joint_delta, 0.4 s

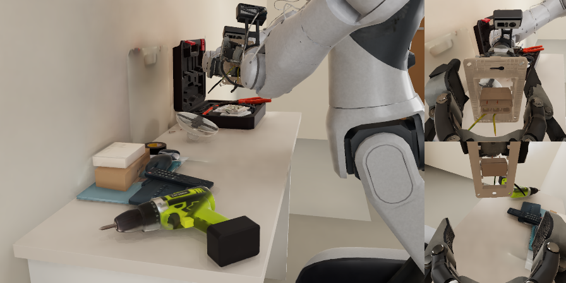R joints -27 -52 9 -80 -72 -56 -48, 329 23 240, -36 93 2, 92 35 15, 103. L joints 79 -10 -40 -126 54 -6 40, 287 103 305, 42 -90 14, -89 -43 -14, 75. Camera 80 1227 388, 24 -93 -28, -97 -24 -1

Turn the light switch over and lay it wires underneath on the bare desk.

R563459415544487521425499 L491479497514519488522459
